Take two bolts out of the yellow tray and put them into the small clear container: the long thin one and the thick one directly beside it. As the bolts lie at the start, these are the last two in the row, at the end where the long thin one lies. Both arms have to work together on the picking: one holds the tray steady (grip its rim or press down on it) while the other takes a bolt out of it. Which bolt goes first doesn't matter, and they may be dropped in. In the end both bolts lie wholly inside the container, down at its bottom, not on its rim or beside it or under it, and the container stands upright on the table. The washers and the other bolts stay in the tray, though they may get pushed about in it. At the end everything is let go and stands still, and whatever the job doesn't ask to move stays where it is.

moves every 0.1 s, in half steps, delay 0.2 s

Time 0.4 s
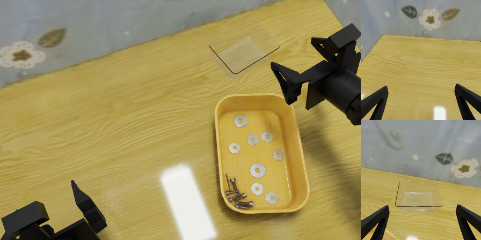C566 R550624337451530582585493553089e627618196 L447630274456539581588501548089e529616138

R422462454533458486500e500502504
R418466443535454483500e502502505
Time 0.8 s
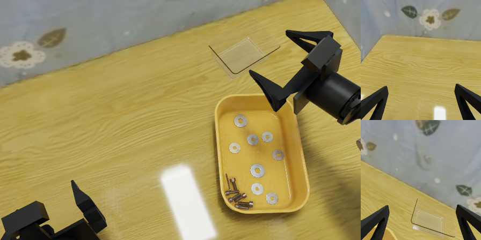C566 R533614328429517569562467571089e627618198 L447630274456539581588501548089e529616138

R424506407536444465500e502502508
R436524402535442458500e502502508
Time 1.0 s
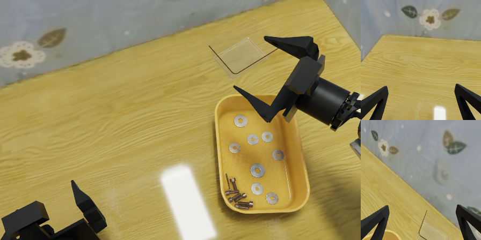C566 R527613322421516560548455575089e627618198 L447630274456539581588501548089e529616138

R452540402535442453500e502502508
R470552410534446451500e502502508
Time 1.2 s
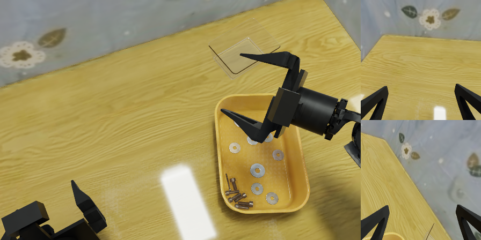C566 R519614312413521545524439576089e627619199 L447630274456539581588501548089e529616138

R489566418532448447500e503502506
R505572429531452444500e502502508
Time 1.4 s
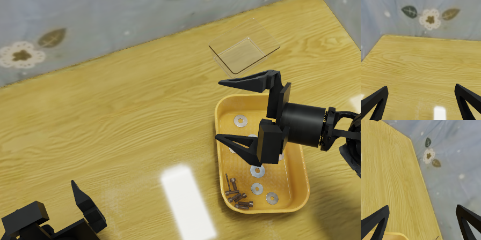C566 R514620300410536526490425566089e627619201 L447630274456539581588501548089e529616138

R523572446529458443500e502502508
R535566458527462444500e502502505
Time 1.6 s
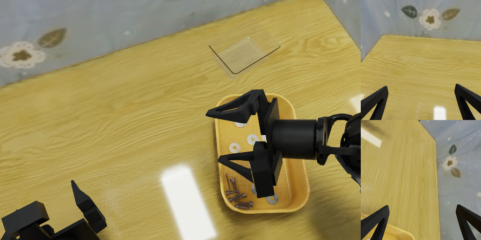C566 R515628293416552516463423552089e628619202 L447630274456539581588501548089e529616138

R544558474525468447500e502502505
R546548487522474453500e502502505
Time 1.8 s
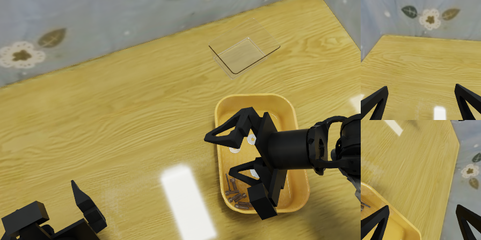C566 R519635289427568511440429538089e628620202 L447630274456539581588501548089e529616138

R545538493519480458500e503500504
R539528496517484466500e502500501
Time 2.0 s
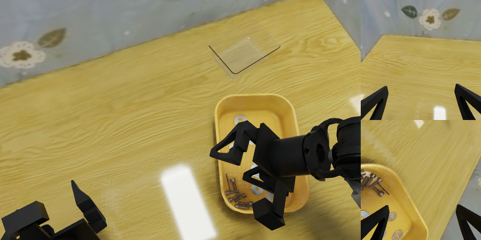C566 R523639288436576511428436528089e628620203 L447630274456539581588501548089e529616138

R530518496511488476500e501500498
R518512496505494487500e501500498
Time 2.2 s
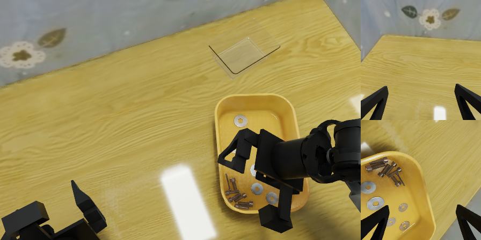C566 R527642288448584513418446519089e628620204 L447630274456539581588501548089e529616138

R507506495501498494500e501500498
R500504491
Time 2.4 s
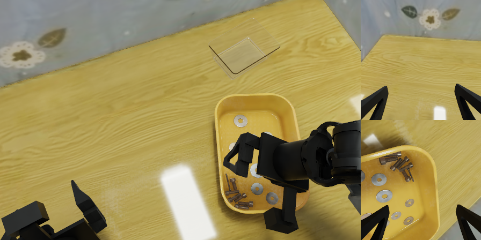C566 R530643289453587515414451514089e628620204 L447630274456539581588501548089e529616138

R499502493
R498504495
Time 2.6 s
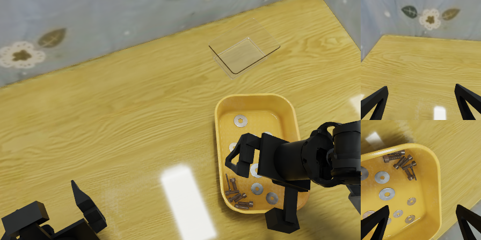C566 R531644289455588516413453513089e628620204 L447630274456539581588501548089e529616138

R498504495
R498504495
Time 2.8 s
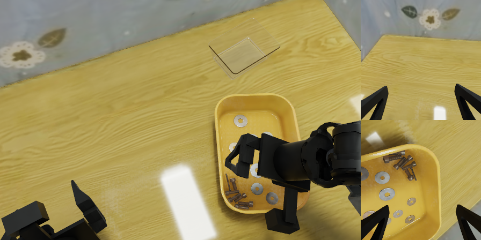C566 R531644288455588516413453513089e628620204 L447630274456539581588501548089e529616138

R500502496
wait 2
L501500503e499500502
L507500513501504498500e495502504
L516500525503510499500e491506511
L527500542505514498500e486510517
L533498555508518498500e480514523
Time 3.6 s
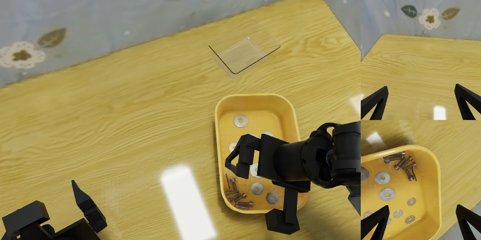C566 R531644288455588516413453513089e628620204 L447631274457539581588500547089e529616139

L539498565508522498500e474516529
L545496571507526499500e470518534
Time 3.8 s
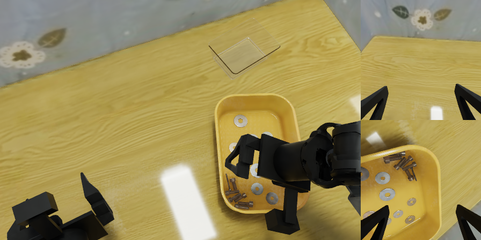C566 R531644288455588516413453513089e628620204 L452632280464538585592497540089e528618141

L555494579510530499500e467518539
L560492582510532499500e462518543
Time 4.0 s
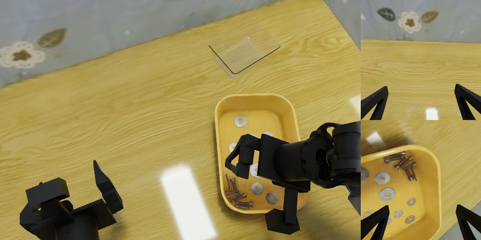C566 R531644288455588516413453513089e628620204 L456632285470536588594496534089e526619143

L564492582509534500500e460518547
L571490583509538500500e457518549
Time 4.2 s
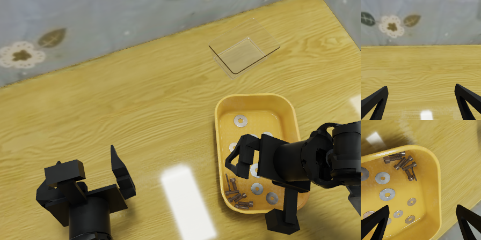C566 R531644288455588516413453513089e628620204 L464632295483533593598493520089e522621148

L576490581509540500500e454518554
L579492576508542502500e451516555
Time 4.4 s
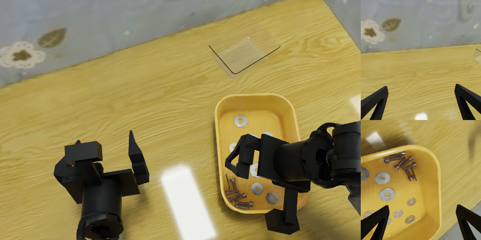C566 R531644288455588516413453513089e628620204 L472631303497530595599492506089e518623152

L580492570510542503500e450514557
L581494564507544504500e449510559
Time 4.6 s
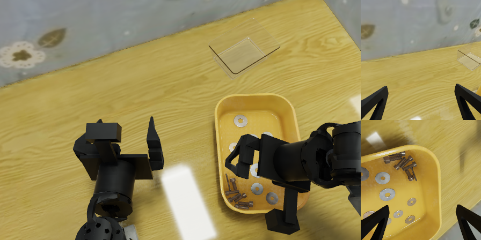C566 R531644288455588516413453513089e628620204 L479631309508528596600492495089e515624156

L581498556504544505500e448508560
L577496550505544507500e447506562
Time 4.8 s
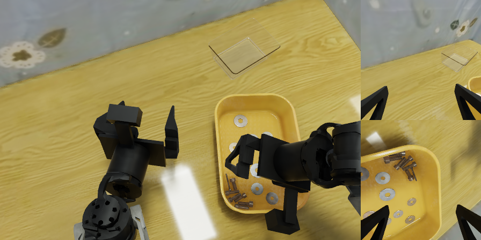C566 R531644288455588516413453513089e628620204 L488631315523525594597492479089e511625161

L573500541505544507500e448502560
L568504531502544508500e446500559
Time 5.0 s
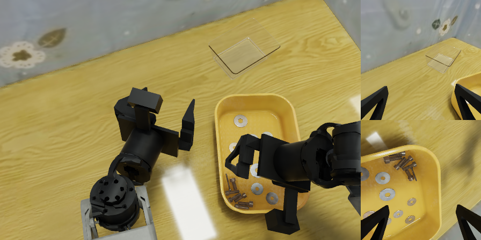C566 R531644288455588516413453513089e628620204 L500631321541524588591494459089e505626168

L561510522500544509500e447498558
L553510516500542509500e448494556
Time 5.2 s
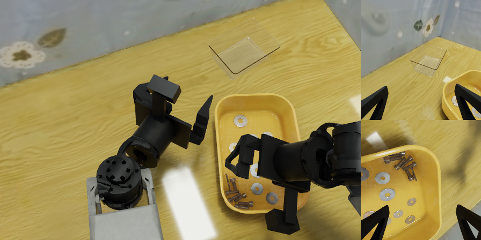C566 R531644288455588516413453513089e628620204 L508632324555524580583496444089e500626174

L543512513500540512500e451492555
L536516506498538512500e453490552
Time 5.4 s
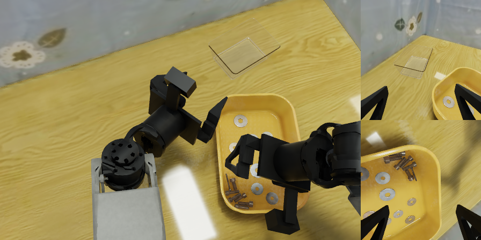C566 R531644288455588516413453513089e628620204 L515633325566526570573498432089e496626179

L527518501496536511500e454488550
L520518497497534510500e457488545
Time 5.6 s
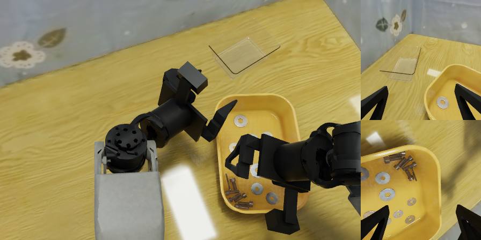C566 R531644288455588516413453513089e628620204 L519634325573528563565500424089e492625183

L512518495496530511500e459486541
L506518494496526511500e463486537
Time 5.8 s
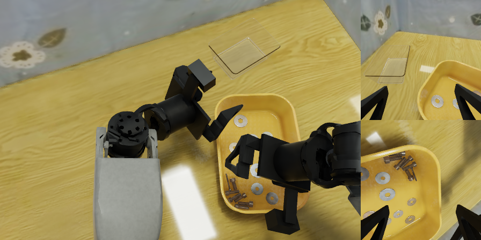C566 R531644288455588516413453513089e628620204 L523636324580531552555500416089e488624188

L501516494497524510500e467486534
L497516494495522509500e472488530
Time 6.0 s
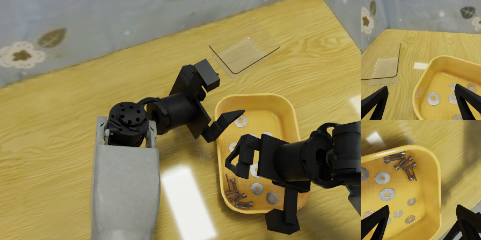C566 R531644288455588516413453513089e628620204 L525639323584535543545500411089e485623192

L495514493495518509500e476488526
L493508496498514508500e479490521
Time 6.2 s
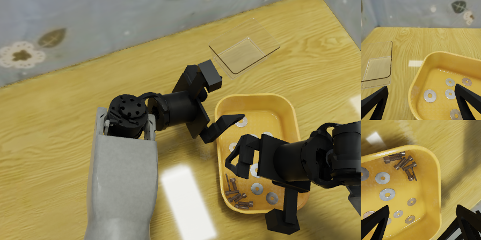C566 R531644288455588516413453513089e628620204 L525641322586538533536499407089e482622195

L495506497499510506500e485492515
L495504497498506503500e491496509
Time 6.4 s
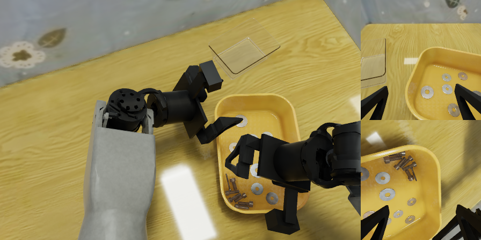C566 R531644288455588516413453513089e628620204 L525642321587540529532499405089e480621197

L497502498e494498503
hold
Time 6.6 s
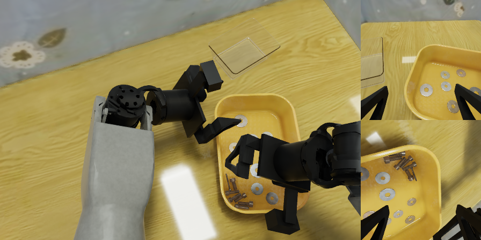C566 R531644288455588516413453513089e628620204 L525642321587542526529499404089e479620198

hold
hold
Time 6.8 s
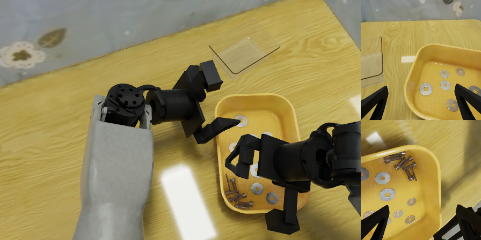C566 R531644288455588516413453513089e628620204 L525642321587542525528499404089e479620199

hold
R498504499499498497460 L499504502502500501460
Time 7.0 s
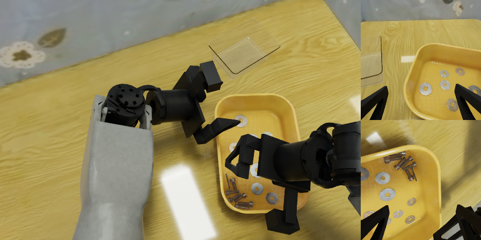C566 R531644288455588516413453513089e628620204 L525643321587542525528499404089e478620199

R498510499498498495460 L497510501500500500460
R497514498498498492460 L498512499500500500460
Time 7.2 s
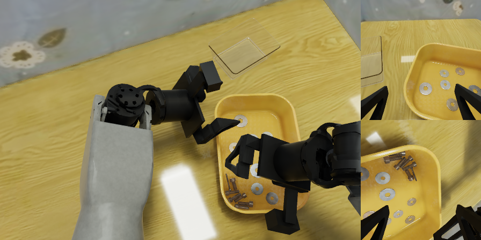C566 R531644288456588515412454513082e628620204 L524643321587542525528499404082e478620199

R496516500498496492468 L500512500500500500460
R492518498499496490484 L502510501500500500462
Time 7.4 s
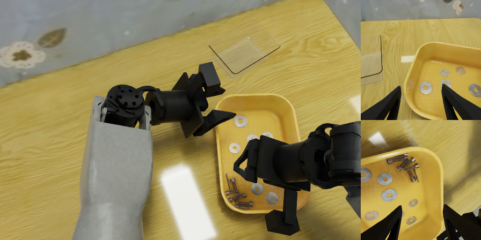C566 R531645288459590514411457512038e628620205 L524644321587542525528499404039e478620199

R492520498500496488500 L502510501500500500478
R492522498498496487500e493508526 L502506501
